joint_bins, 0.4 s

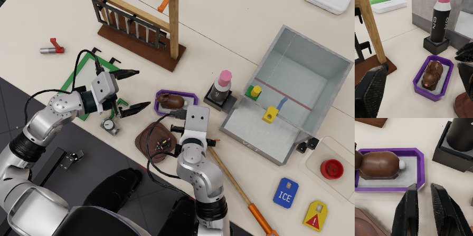R joints -43 -3 24 -9 58 70 -49, 333 28 45, 69 32 -65, 41 -91 -1, 16. L joints 0 49 11 -23 -44 28 -29, 312 168 118, 77 -59 -24, -61 -80 0, 76. Camera 145 -36 849, 20 12 -97, 52 -85 0

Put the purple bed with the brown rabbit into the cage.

128 128 128 128 128 128 128 46 128 128 128 128 128 128 128 238
